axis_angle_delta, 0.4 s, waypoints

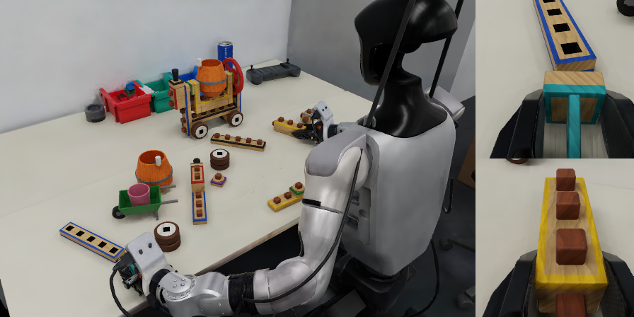R 403 -180 17, 91 31 -26, 33 -95 0, 31. L 220 439 18, 94 18 -28, 19 -98 0, 30. Camera -325 574 625, 67 -49 -57, -59 -81 0

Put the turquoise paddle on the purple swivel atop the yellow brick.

right position: 0.0 0.0 1.7; rotation: 0.28 0.89 0.37 0.7; gripper: 0.0
left position: 0.1 -0.3 2.5; rotation: -0.05 -0.54 0.84 0.5; gripper: 0.0
